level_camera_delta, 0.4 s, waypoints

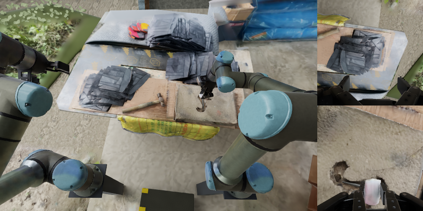R 292 861 578, -12 99 -2, -18 0 98, 30. L -409 523 462, 0 88 47, -100 0 1, 88. Camera 935, 1 86 50, 100 -2 0

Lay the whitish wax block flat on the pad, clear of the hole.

R437507474509455483470
